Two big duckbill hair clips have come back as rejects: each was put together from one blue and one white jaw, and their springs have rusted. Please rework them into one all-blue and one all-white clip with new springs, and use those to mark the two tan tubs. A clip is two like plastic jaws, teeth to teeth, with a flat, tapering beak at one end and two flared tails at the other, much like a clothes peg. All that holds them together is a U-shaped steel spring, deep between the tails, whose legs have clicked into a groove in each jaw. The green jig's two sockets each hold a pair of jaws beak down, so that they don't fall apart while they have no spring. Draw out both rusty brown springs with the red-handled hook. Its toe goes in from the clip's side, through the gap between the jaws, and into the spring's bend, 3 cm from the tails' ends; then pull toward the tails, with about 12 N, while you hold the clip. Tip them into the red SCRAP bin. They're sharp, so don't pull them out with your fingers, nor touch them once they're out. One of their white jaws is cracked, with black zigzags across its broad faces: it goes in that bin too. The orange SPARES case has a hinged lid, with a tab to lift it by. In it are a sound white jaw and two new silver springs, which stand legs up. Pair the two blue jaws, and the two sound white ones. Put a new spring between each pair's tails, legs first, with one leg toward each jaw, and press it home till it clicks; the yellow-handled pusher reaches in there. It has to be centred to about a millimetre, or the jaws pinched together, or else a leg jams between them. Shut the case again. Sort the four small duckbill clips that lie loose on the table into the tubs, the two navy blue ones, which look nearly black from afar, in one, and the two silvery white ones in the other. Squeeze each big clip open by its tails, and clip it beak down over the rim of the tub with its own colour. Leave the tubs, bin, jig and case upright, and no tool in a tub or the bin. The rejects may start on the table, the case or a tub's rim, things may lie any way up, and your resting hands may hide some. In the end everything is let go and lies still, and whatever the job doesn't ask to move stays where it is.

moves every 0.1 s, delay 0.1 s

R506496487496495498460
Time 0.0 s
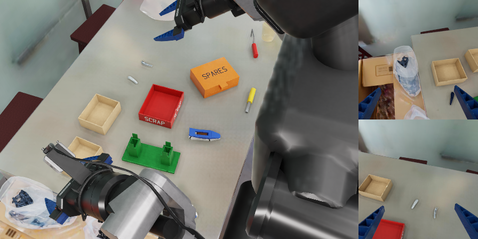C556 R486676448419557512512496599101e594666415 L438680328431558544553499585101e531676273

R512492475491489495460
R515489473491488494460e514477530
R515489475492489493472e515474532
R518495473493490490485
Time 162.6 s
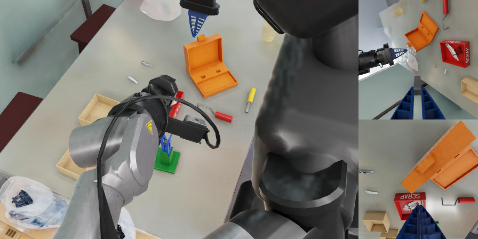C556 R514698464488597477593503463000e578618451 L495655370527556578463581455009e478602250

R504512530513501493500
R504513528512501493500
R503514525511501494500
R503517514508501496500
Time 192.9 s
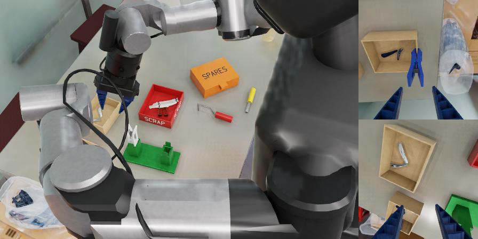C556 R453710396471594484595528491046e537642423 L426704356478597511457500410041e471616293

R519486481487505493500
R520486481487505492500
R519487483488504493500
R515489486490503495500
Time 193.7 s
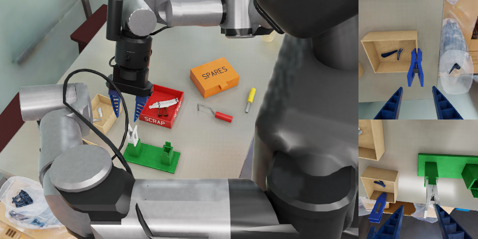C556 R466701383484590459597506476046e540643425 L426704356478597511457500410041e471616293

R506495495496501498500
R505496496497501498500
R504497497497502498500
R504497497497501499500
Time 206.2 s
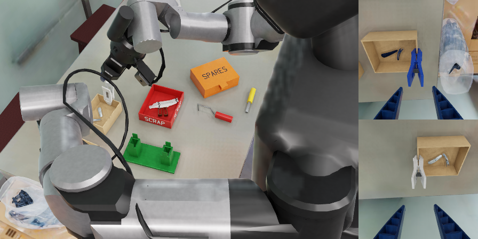C556 R448697419455587522458501409042e542651419 L426704356478597511457500410041e471616293

hold
hold
hold
hold
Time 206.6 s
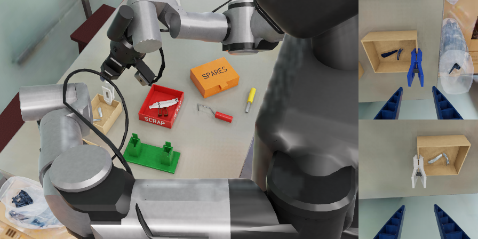C556 R448697420455587522457500410042e542651419 L426704356478597511457500410041e471616293

hold
hold
hold
hold
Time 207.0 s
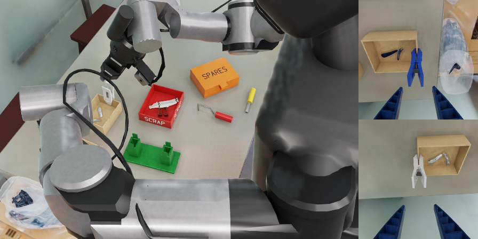C556 R448697420455587522457500410042e542651419 L426704356478597511457500410041e471616293

done
